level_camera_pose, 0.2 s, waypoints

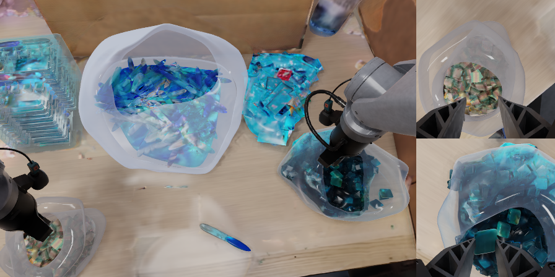R 274 708 321, 1 100 0, 76 0 65, 16. L -321 669 165, 0 100 0, 82 0 -57, 30. Camera 843, 0 88 47, 100 0 0
R568677330501600500576500565016 L420667291500600500582500443030

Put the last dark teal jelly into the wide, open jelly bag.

R568677330500600500576500565015 L420667291500600500582500443029
